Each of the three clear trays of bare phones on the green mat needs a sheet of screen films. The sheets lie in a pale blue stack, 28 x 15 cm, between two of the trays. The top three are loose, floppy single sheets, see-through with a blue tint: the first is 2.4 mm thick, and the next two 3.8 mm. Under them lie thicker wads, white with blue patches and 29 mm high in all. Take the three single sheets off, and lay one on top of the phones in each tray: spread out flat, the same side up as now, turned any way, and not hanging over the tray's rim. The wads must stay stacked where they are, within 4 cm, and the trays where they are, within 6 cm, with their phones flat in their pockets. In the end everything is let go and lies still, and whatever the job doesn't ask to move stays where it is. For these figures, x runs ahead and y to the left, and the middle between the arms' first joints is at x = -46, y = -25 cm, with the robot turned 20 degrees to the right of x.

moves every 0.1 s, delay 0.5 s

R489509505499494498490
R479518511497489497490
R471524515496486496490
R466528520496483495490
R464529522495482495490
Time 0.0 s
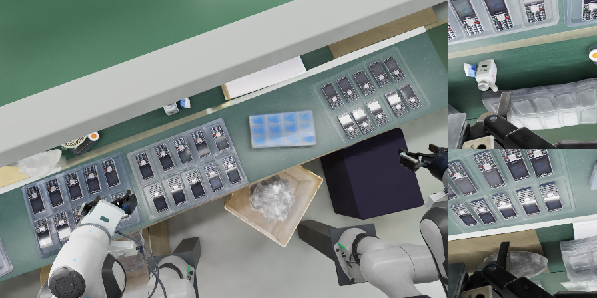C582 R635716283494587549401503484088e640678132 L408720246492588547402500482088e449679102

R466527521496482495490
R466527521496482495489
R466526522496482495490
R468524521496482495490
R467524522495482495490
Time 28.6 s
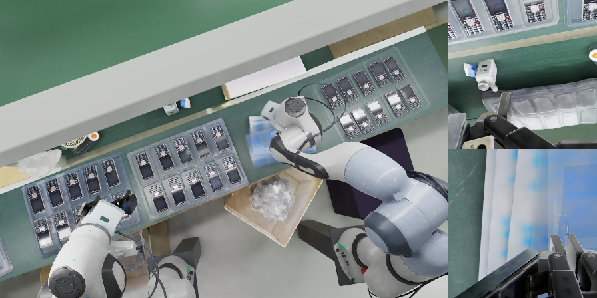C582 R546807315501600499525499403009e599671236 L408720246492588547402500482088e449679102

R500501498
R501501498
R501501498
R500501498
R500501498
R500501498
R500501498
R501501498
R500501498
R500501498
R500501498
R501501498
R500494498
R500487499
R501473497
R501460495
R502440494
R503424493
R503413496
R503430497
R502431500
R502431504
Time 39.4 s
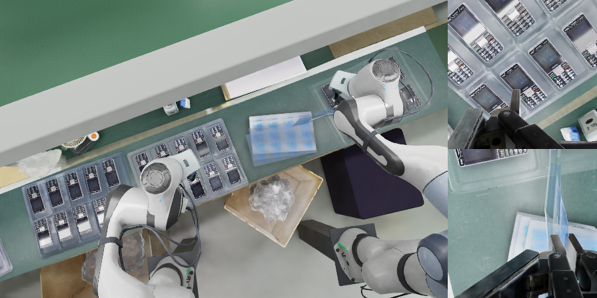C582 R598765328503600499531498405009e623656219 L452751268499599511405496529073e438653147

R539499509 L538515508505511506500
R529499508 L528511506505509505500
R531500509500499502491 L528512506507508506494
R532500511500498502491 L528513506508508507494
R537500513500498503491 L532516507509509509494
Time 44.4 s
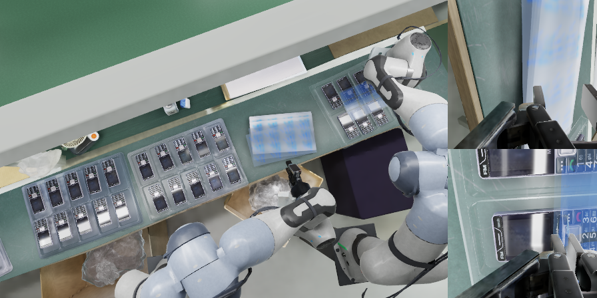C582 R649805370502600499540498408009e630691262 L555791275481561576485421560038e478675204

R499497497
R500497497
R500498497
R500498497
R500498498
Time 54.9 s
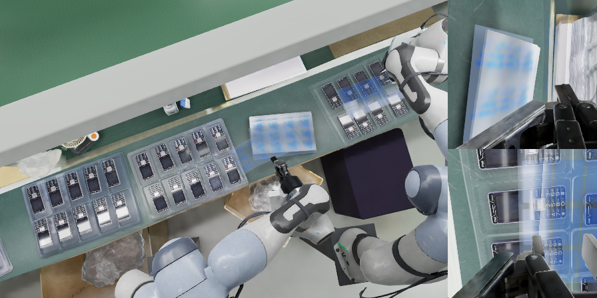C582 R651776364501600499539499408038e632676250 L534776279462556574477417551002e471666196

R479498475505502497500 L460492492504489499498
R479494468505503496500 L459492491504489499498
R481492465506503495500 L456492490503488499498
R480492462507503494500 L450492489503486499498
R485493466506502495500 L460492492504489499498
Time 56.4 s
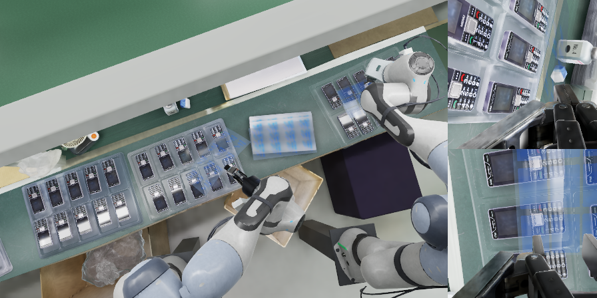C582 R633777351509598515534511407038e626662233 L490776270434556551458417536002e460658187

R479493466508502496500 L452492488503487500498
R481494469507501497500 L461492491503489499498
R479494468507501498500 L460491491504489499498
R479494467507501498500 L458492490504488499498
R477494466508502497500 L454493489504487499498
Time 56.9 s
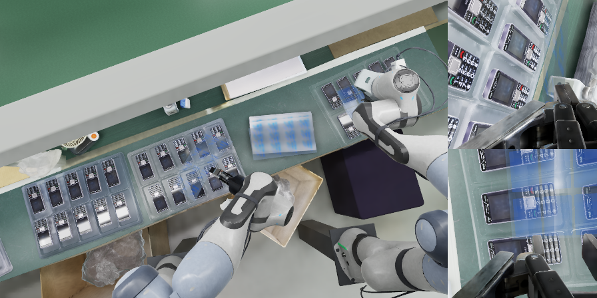C582 R627777344515596522532516407038e625659226 L475776267428556541453417530002e456656185

R481494470507501498500 L462493491504490500498
R479494469507501498500 L461493491504489500498
R478494469507500498500 L459493490503488499498
R475495467508501498500 L454494489503487499498
R478495470506500499500 L463493491503489500498
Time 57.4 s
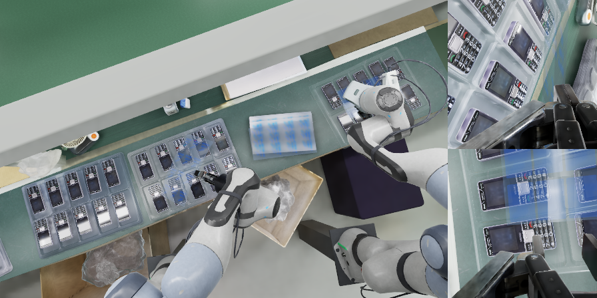C582 R620777337520594529530522407038e625656220 L460775264422556530449417523002e453655182

R477495469507500499500 L461493490504489500498
R476494469507500499500 L460494490504488500498
R474495466508500499500 L455494488504487500498
R479495470506500499500 L463494490503489500498
R479494469507499501500 L462493490503489499498
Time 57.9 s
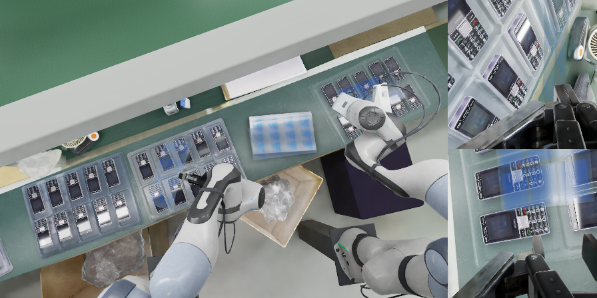C582 R613777329525590535529527408038e626654214 L445775261419556518446417515002e449654181

R479494469507499503500 L461493490503489499498
R477494466508498505500 L456494489503487500498
R480494469507498505500 L465494491503490500498
R479495468507498506500 L463495491503489500498
R477495468508498506500 L461495490503489500498
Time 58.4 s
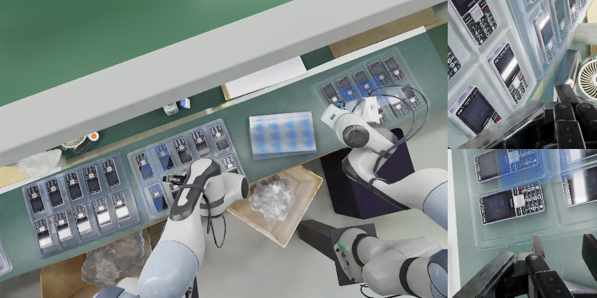C582 R604778323526587541528533410038e626653210 L431775258417555506445417507002e446653180

R474495466509497507500 L456495489503488500498
R479495470507497506500 L464495491503490500498
R479495469507497506500 L463495491503490500498
R478495469507498506500 L462495491503490500498
R475496466508498507500 L456495491503489500498
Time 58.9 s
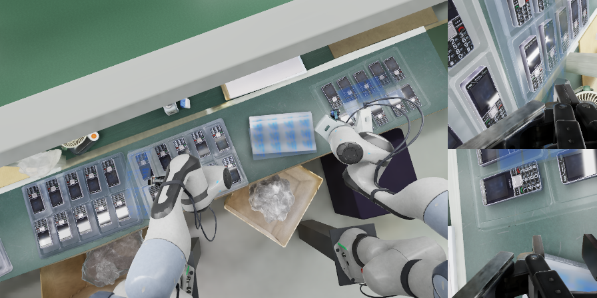C582 R597778317522585548526542413038e627652206 L417775255417555494444417499002e443653179

R480496470506498506500 L464495493503491500498
R479496469507497506500 L462494494503492500498
R478495469508497506500 L460494494503493501498
R475496466509497507500 L455493494502493501498
R480496470507497506500 L462493497502495501498
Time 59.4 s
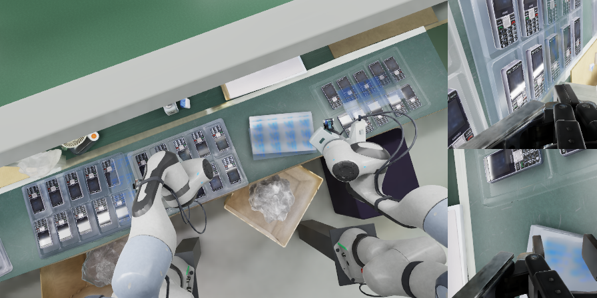C582 R589778310516582555524550417038e627652202 L403775250419556481445417490002e440653180

R480495469507497506500 L460493497
R480495470507498506500 L457493497502501502498
R477495467508498507500 L453493495502503503498
R483495471507498505500 L462493495502503502498
R484495471508498504500 L462494491501503501498
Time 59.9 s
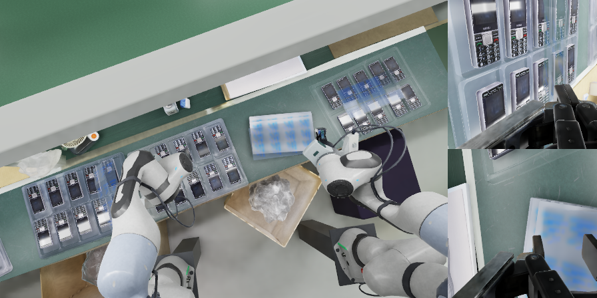C582 R581779303509579561521558422038e627652200 L389776245424557470446418482002e437653180

R483494472509498505500 L460493490501504501498
R480495469510498506500 L454493488502504502498
R485494473508498505500 L463493490502503502498
R485496473509498505500 L462494488502503501498
R485496473510497505500 L461494489501503501498
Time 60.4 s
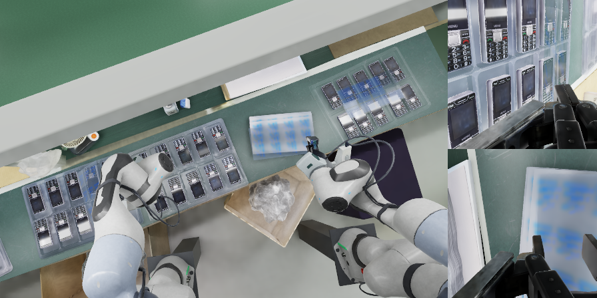C582 R572779296503576565517564425038e626651198 L375776242424557469446418481002e434653180

R482498471511497506500 L456494487501504502498
R486498474509497505500 L464494489501503502498
R488504477507497505500 L463494488501503501498
R490510481506498504500 L461494489501503501498
R490516481506498504500 L455494488501503502498
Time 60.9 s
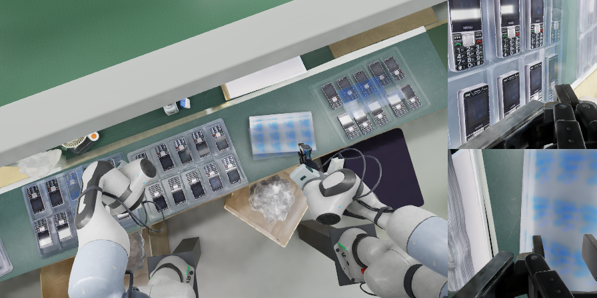C582 R564780290498570571513571431038e625651196 L361776238424557469446418481002e431653178

R492517483505498503500 L463494490501503502498
R493528486503497502500 L467505492501503502498
R495536490501497501500 L470516496500503502498
R497531492 L489525503500503502498
R496522493 L506533509500502503498
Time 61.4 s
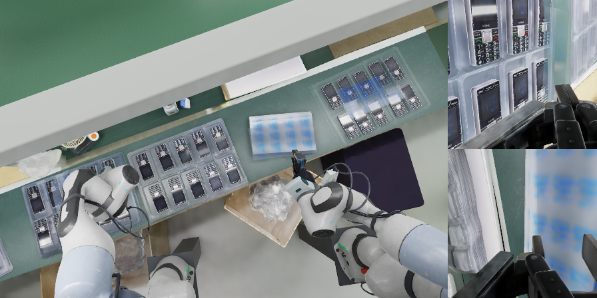C582 R559781284493563577509577437038e622652196 L347776232424557470446418480002e429653177

R494512494 L519535516500502504498
R494504494501497501500 L525537520500503504498
R495500494502497501500 L526535520500502504498
R497500493502497501500 L522531517500501504498
R498500493 L513521512500500503498
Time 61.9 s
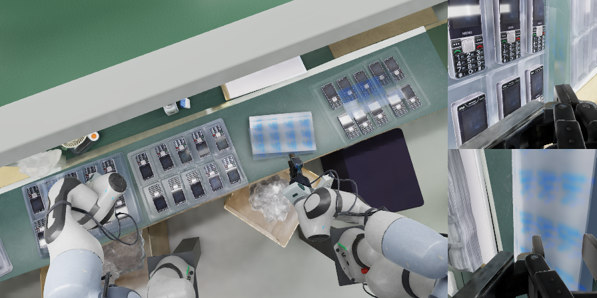C582 R558790282493562578508578438038e617653202 L341781228425559470444419480002e426654179

R502501494 L508517511500500503498
R504501496 L505514510501499503498
R504500498 L505513510501499503498
R502499500 L505513510501499503498
R501498500 L505512510501499503498
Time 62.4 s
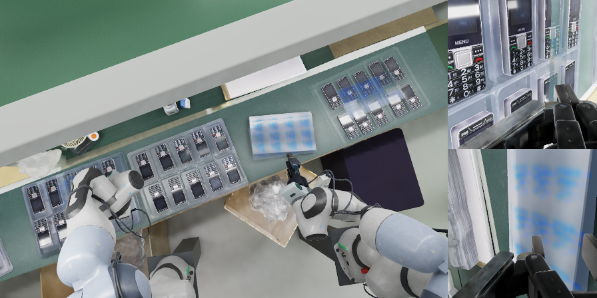C582 R556791281491561578509579439038e615653204 L352793233424558472444419482002e426656190

R500498500 L504511509501499503498
R500498500 L503510509501499503498
R500498500 L503510509501499503498
R500498500 L503510509501499503498
R500498500 L501508508501500503498
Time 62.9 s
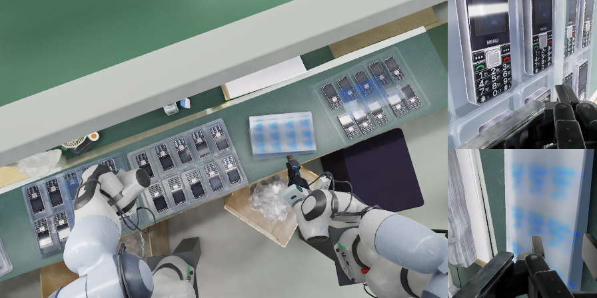C582 R557792280491561579510579439038e615653204 L355797234424558472445419482002e426658195

R500498500 L500506507501500503498
R500498500 L499504507501500503498
R500498500 L498502507501500503498
R500498500 L498502507501500503498
R500498500 L498502507501500503498
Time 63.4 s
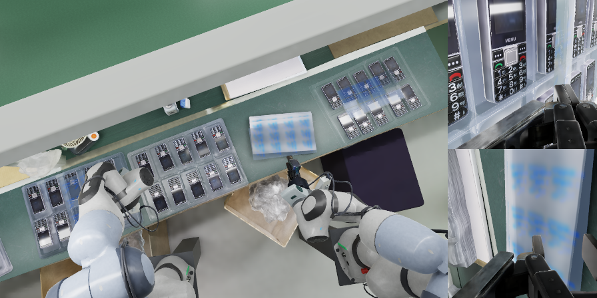C582 R557792280491561579510579439038e615653204 L357800235424558472445419482002e426660198

L498502506501500503498
L497501504
L497500501
L497499500
L498498499
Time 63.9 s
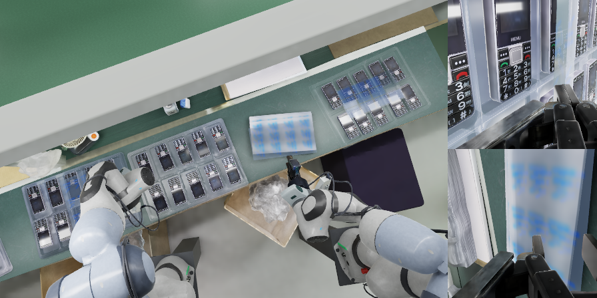C582 R556791280491561579509579440038e615653204 L357801236423558472445418482002e426660199

L498497499
L498497500
L499497500
L499498500
L499498500
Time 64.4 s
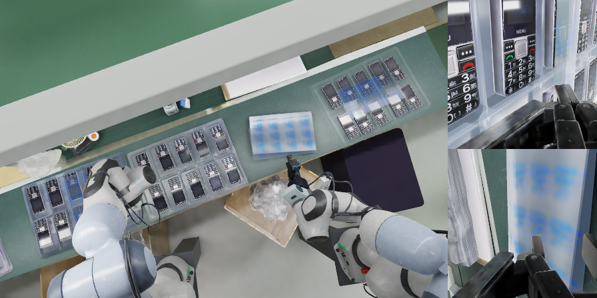C582 R556791280490561579509579440038e615653203 L357802237422556471447417481002e426662201

L500498499
hold
hold
hold
hold
hold
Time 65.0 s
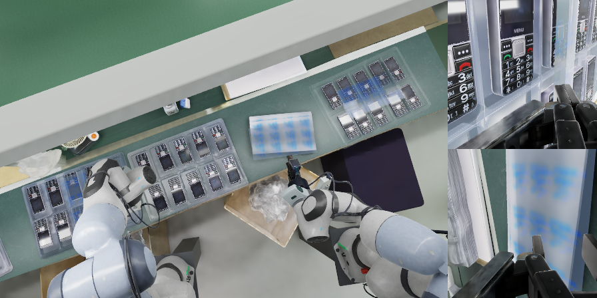C582 R557791280490561579509579440038e615653203 L356802237422556472447417482002e426662201

hold
R501515501 L501500499500500499516
R501530501 L502502499500500499516
R500531502 L502502499500500499516
R498539503 L506503500500500499518
R496544504 L510503502500500499514
R493541507 L524502507500500499514
R491538510 L538501511
R490530510 L537500509
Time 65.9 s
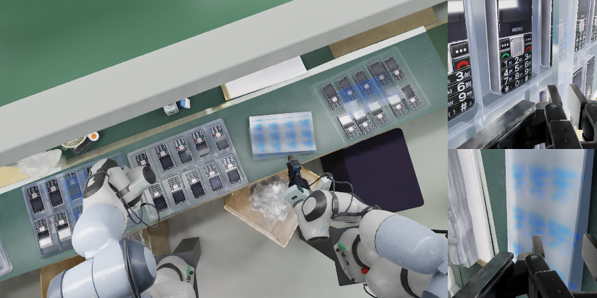C582 R558793280490560579509580440038e613654205 L356801237422556472447417481018e427661201

R490524513 L535487508
R492520517 L531476505
R493517519 L525467491499497500514
R496516521 L520461478499498499514
R498517521 L516460468498498498513
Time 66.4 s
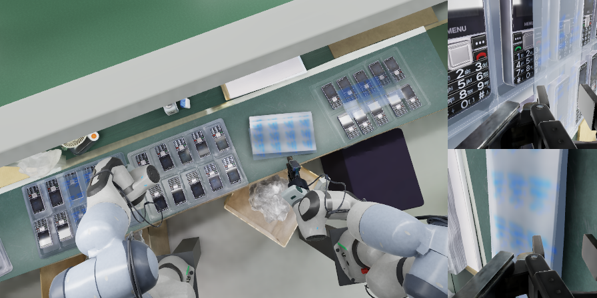C582 R558802281491560579509580440038e608657212 L363802240422557474446418482032e428661200

R499517520 L515459461498498497513
R500517519 L515459460498498497512
R500517517 L515462463498499497512
R500517514 L514472472498499497500
R500517512 L513476476498499497512
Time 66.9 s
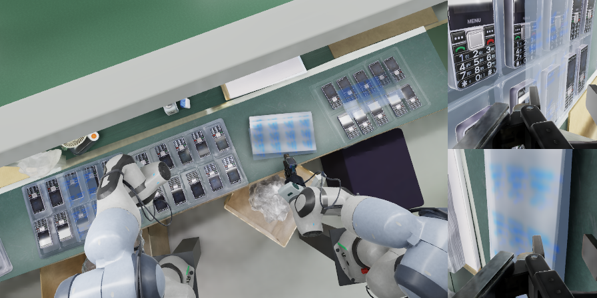C582 R556803284490560580509580441038e605659216 L370792240420554474449416480046e432657192

R500517511497500499500 L512480479497499497512
R500517510497500499500 L511482482497499498512
R500517510497500499500 L510484484497500498500
R500517509497500499500 L510486486498500498500
R501517509497500499500 L510488488498499498500
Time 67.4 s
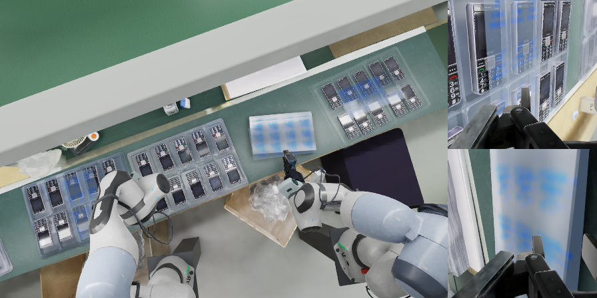C582 R556803288490559580509581442038e605660218 L372779229421555474449417479058e434652172

R501517509497500499500 L509488489498499498500
R501517509497500499500 L509489490497499498500
R501516508497500499500 L508489491497499498500
R501514506 L508490491497499498500
R500509502 L508492493497499498500
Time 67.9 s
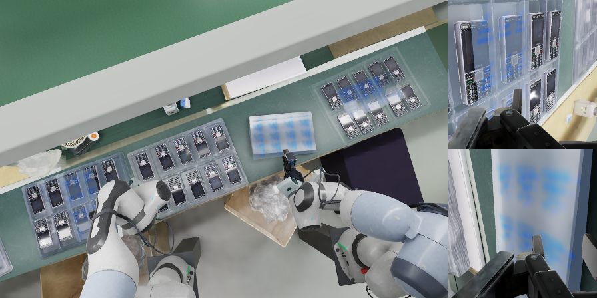C582 R555803288490559580508581442038e604660219 L374775224421555474448417480070e434651161

R499504500 L507494495497499498500
R498498498 L507495496498500498500
R499495498 L507496497498499498500
R499494498 L507496497497499498500
R500494498 L506497498497499498500
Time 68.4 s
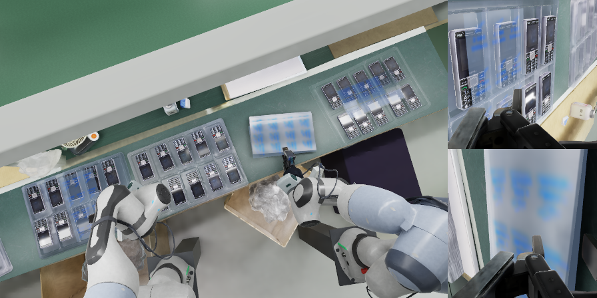C582 R556808291491561579509579440038e603662222 L374772222421555473449417480070e435651156

R500494498 L505497499
R500494498 L503497501
R500494498 L501498501
R500495498 L500498502
R500496497 L499499502
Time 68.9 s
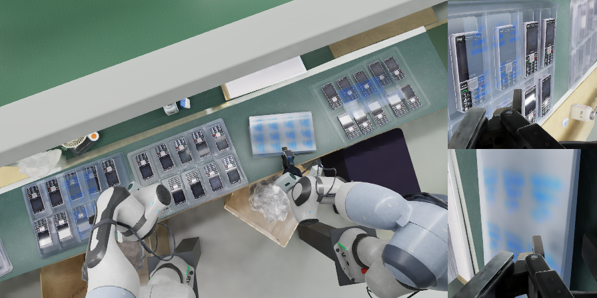C582 R555809291491562578510579439038e602663223 L375771221422556472448417480070e435652154

R501498497 L499499502
R501499497
R501500498
hold
hold
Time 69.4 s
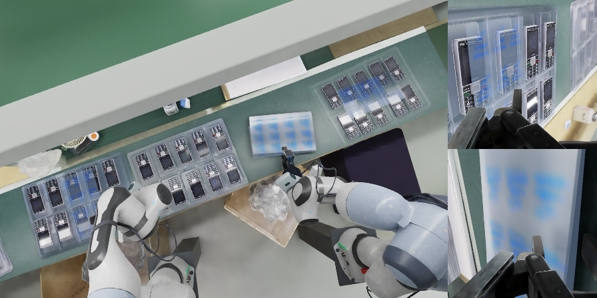C582 R555808291490561578509579439038e602662223 L376771221422556472447417481070e435652153

hold
hold
hold
R500499501504500501500
R500499500508501501500
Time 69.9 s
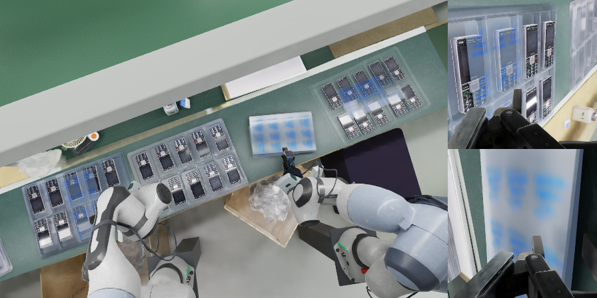C582 R555808291490561578510579439038e602662222 L376770221422556472447417481070e435652153

R500499499511501501500
R500501497513500501500
R500504498512500501500
R501507499511500501500
R500509501509500500500
R500510502507500500500
R499510502504500499500
R500511501
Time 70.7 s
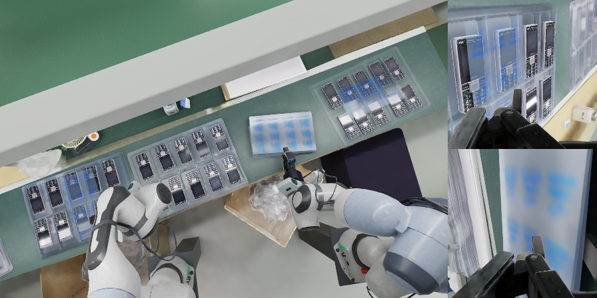C582 R555804290489550586507587451038e601662221 L376770221422556472447417481070e435652153

R500510501
R500510502
R500510501
R499510501
R498508501
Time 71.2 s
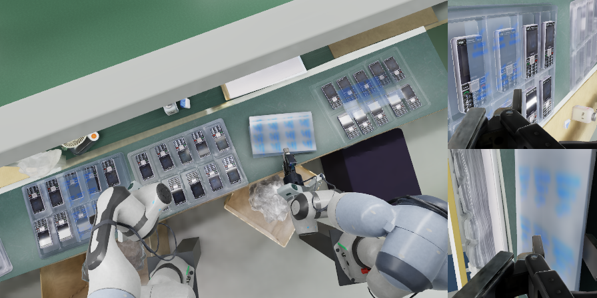C582 R556804290488541590506591459038e597664222 L376770221422556472447417481070e435652153

R497506502
R497503502
R498500502
hold
R501498500
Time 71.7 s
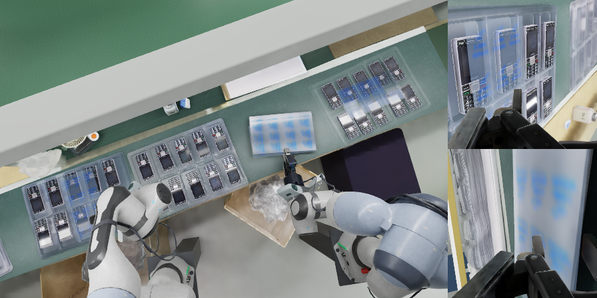C582 R556805290489541590507591459038e596665223 L376771221422556471447417481070e435652153

R502498500
R502498500
R502498500
R502498500
R502498500
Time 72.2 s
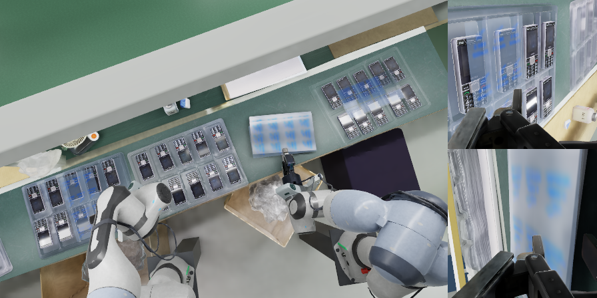C582 R555807291489541590507591459038e595667224 L376770221422556471447417481070e435652154

R502498500
R502498500
R502498500499500500489
R502498500499500500489
R502497500499500500482
R502497500499500500492
R502496501499500500490
R502494502
R501493503
R501492503
R501491504
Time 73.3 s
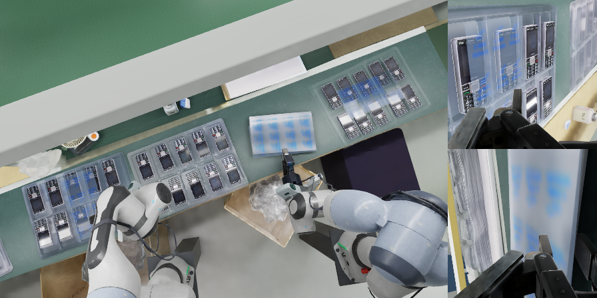C582 R555807290489542590507591459020e595666224 L376770221422556471447417481070e435652154

R501491504
R501493503
R501495503
R501496502
R501498502
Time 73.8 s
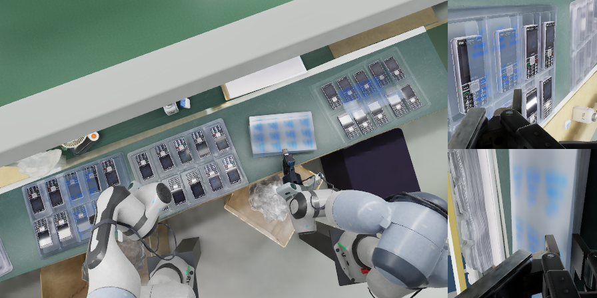C582 R555805291489542590506591458017e596665223 L376770221422556471447417481070e435652154

R501498502
R501498502
R501498502
R500498501
hold
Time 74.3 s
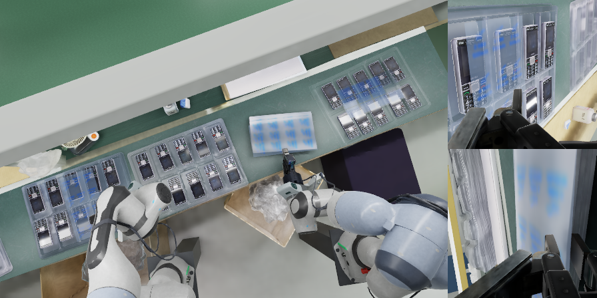C582 R555804291488542590505591458017e597665222 L376770221422556471447417481070e435652154

hold
hold
hold
hold
R500501500500500500506
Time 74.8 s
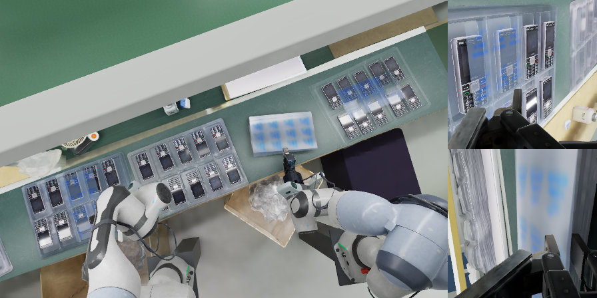C582 R555803292489542590507591458017e598664222 L376770221422556471447417481070e435652154

R500501500500500500506
R500501500500500500506
hold
hold
hold
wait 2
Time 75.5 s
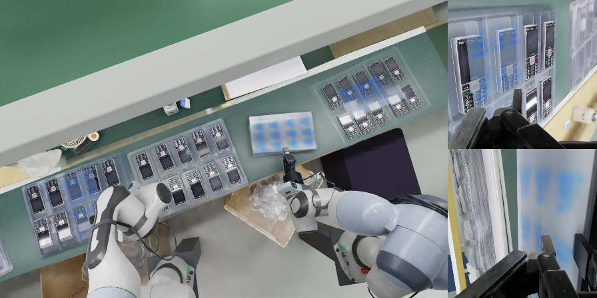C582 R555803292489542590507591458023e598664222 L376770221422556471447417481070e435652154

hold
hold
R500501500500500500505
R500501500500500500505
hold
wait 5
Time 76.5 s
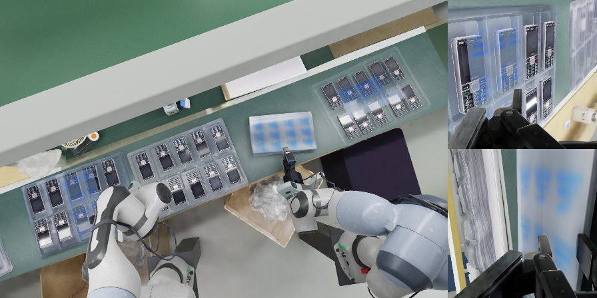C582 R555803292489542590507591458028e598664222 L376770221422556471447417481070e435652154

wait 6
R500500501501500500493
R499499503501500500493
R499498505503500501489
R499498506504500501495
R498498508505500501494
R498500508504501501500
R498501509504501501500
R496501509504500502500
